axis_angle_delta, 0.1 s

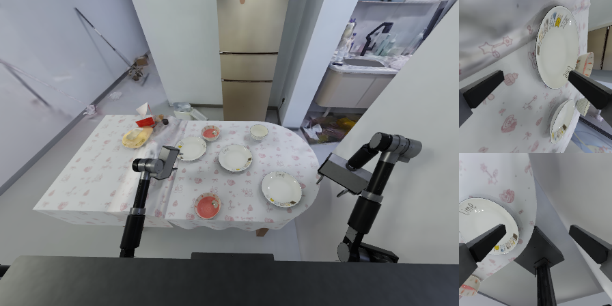R 454 -410 155, 0 0 -100, -67 -74 0, 82. L 645 301 79, 62 -15 -77, 69 -37 63, 82. Base. Camera 144 2 775, 63 2 -78, 2 -100 -1

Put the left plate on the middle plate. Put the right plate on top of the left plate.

right position: 0.0 0.0 0.0; rotation: -0.38 -0.93 0.01 0.1
left position: 0.5 -0.6 -0.1; rotation: -0.56 -0.37 0.75 10.0
base: 0.0 0.0 0.0
